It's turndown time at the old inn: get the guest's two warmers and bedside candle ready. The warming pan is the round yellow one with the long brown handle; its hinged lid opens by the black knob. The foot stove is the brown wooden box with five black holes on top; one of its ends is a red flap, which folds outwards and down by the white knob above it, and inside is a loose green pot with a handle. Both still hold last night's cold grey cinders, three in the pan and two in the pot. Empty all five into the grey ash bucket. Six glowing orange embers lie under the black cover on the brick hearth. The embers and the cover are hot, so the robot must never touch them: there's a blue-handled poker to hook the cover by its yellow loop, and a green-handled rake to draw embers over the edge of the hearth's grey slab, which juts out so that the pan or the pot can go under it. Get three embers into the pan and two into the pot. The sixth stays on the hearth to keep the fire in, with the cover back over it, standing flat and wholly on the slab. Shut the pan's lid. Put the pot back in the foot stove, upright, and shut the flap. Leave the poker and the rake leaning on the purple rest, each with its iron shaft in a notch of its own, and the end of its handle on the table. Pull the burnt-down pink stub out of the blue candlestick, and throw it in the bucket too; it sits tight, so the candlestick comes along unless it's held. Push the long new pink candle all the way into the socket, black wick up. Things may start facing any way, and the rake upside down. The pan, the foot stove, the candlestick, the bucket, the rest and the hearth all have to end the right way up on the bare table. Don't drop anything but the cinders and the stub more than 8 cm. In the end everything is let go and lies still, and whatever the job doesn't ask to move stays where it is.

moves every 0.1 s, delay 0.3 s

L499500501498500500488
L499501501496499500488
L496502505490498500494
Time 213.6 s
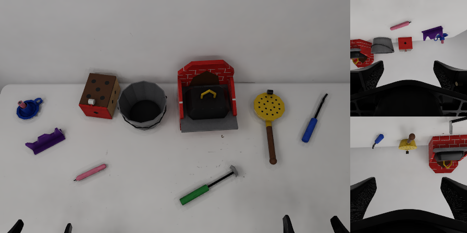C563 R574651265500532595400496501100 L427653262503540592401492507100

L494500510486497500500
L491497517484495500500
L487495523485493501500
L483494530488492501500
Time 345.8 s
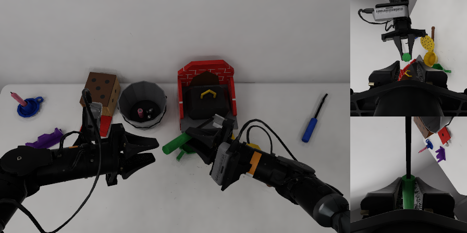C563 R506630306413516546488584447019 L490622294589537527479586453034

R497499499498498503490 L503499499495501495500
R497499499499498503490 L502499499496500496500
R497499499499499503490 L502499499497500497500
R498499499 L502500499497500497500
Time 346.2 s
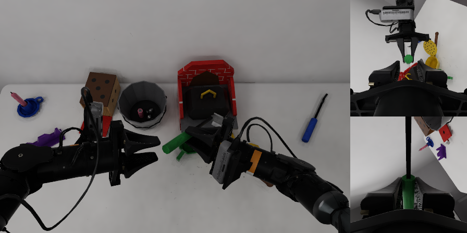C563 R505630306412516545487584446019 L490621294591532526484585449034

L502500499498501498500
hold
hold
hold
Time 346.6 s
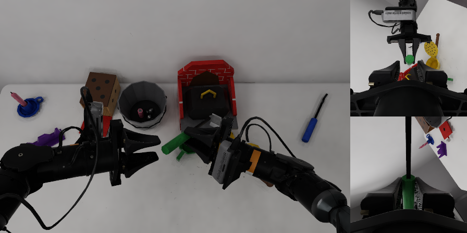C563 R505629306411514544486583446019 L491621294592531526486584448034

hold
hold
hold
hold
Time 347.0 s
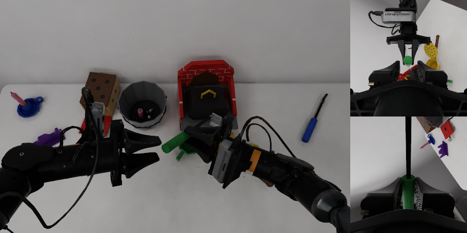C563 R505629306412514545485583446019 L491621294592531525486584447034

L502501501
L504501503
L509503506500501499500
L512503508
L515503507502501499500
L512502506
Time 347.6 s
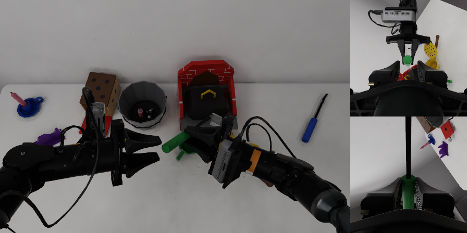C563 R505629306412514545485583446019 L491621295592531524487583446034

L510502506
L508502505
L509502505502500500500
L509502505
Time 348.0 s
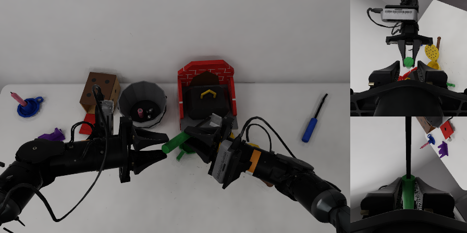C563 R505629306412514545485583446019 L495623296593529523487583446034

L508501504
L506501503
L506500502
L504500502
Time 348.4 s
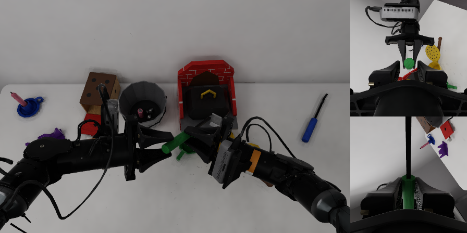C563 R505629306412514545485583446019 L498624297593528523488583446034

L503500502
L502500502
L502500502
L502500502502500501466
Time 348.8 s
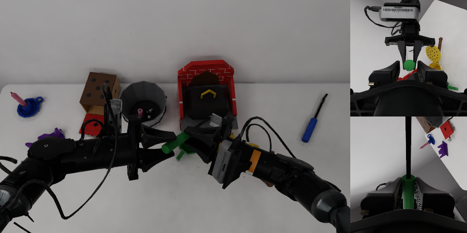C563 R505629306412514545485583446019 L499624297593528523488583446034

L502500502502500501466
L501500501502500501481
L501499501502499501482
L501499501502499501482
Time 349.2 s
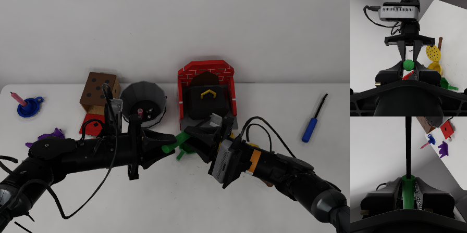C563 R505629306412514545485583446019 L499624298593528523487584447019

L501499501502500501482
hold
hold
hold
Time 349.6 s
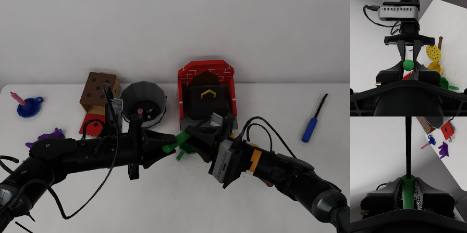C563 R505629306412514545485583446019 L499624298593529523487584447018

hold
R499500499499499500518
R499500499499499500518
R499500499500499500515
R502499502 L499500498
R502499503 L499501497497500499490
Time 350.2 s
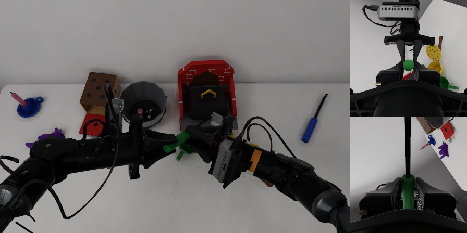C563 R505629306411514544485582445034 L499624299593529524487585449018

R502499503 L499501497497500499490
R501499502 L499501497
R504500501 L499501497
R506500500 L499501498
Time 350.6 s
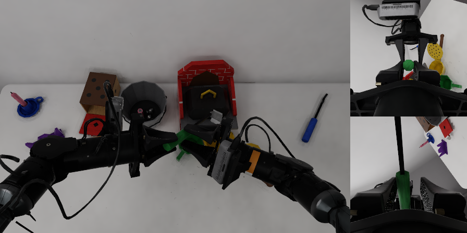C563 R504629305411514544486582445036 L499624299593529524487585449018

R513499496 L499501498
R518499493 L500501498
R518498491
R516496491
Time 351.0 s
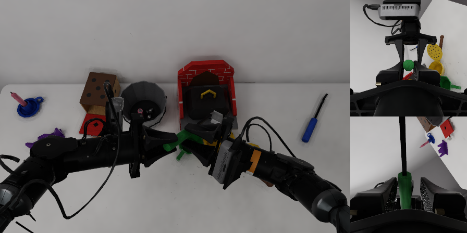C563 R506629306411514544486583446036 L499624298593529524487584448018

R513496492
R512496492
R511497493
R510497493
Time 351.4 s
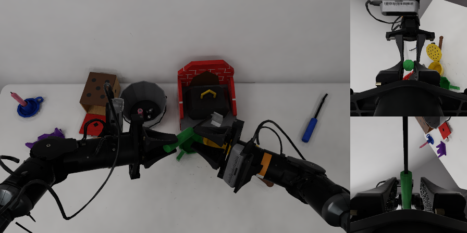C563 R511629304411514544486583446036 L499624298593529523487584448018

R509498494
R508498494
R508498494
R506498495
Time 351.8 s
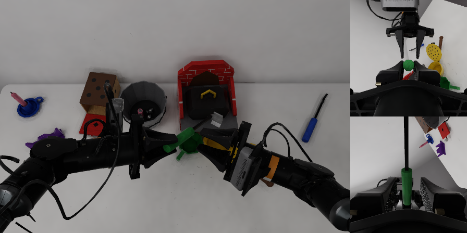C563 R513628302411514544486583446036 L499624298593529523487584448019

R504498496
R503498497
R502498498
R502498498
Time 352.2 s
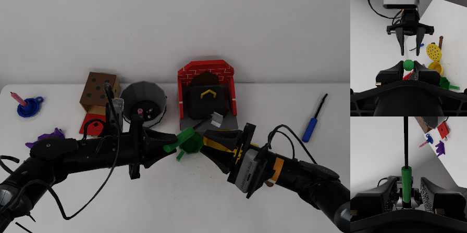C563 R515628301411513544486583446036 L499624298593529523487584448019

hold
hold
hold
hold
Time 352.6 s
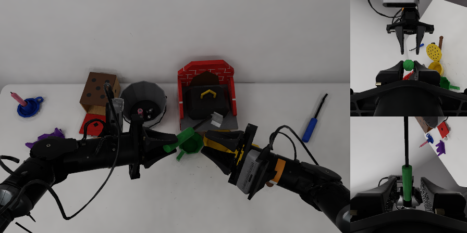C563 R515628301411513544486583446036 L499624298593529523487584448019

hold
R503501502499502500500
R506503503498504500500
R516507508494510501500
R525510513492516501500
R533513518489522503500
R537514520489524503500
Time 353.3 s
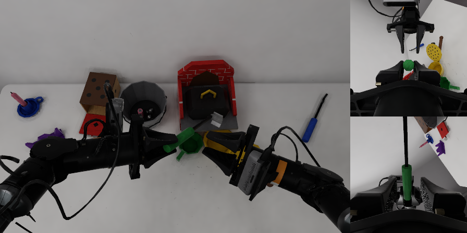C563 R517628300412514546484582445036 L499624298593529523487584448019

R539515520489525504500
R540516520489525505500
R540517520489524506500
R540517520489524506500
